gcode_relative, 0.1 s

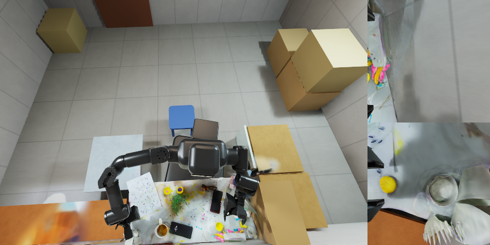R 372 -466 55, 10 5 -99, 42 -91 0, 42. L 363 231 209, 82 -11 -57, -14 -99 0, 105. Camera 279 -93 1494, -44 -2 -90, -5 100 0

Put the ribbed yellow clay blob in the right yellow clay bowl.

T1 G91 G1 X4.1 Y1.3 Z-8.5 A0.0 B0.0 C0.0 S42.0
